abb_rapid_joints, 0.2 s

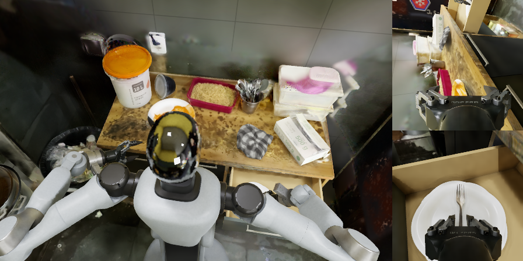R joints -147 19 68 113 21 1 -43, 208 -320 -121, 18 56 -81, 95 -31 0, 25. L joints 159 -49 -96 -134 37 -46 -4, 270 252 130, 59 -71 -38, -24 29 -93, 99. Camera -360 -113 1205, 58 10 -81, 16 -99 0
T_ROB_R: MoveAbsJ [-147.3,18.7,68.3,113.5,21.2,1.5,-43.3], vmax, fine, tool0;
T_ROB_R: g_MoveTo 25.1;
T_ROB_L: MoveAbsJ [159.0,-49.1,-96.2,-133.8,37.5,-46.1,-4.2], vmax, fine, tool0;
T_ROB_L: g_MoveTo 98.8;

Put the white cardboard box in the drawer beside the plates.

T_ROB_R: MoveAbsJ [-147.4,19.5,69.5,113.7,21.1,1.1,-44.8], vmax, fine, tool0;
T_ROB_R: g_MoveTo 26.2;
T_ROB_L: g_MoveTo 99.7;
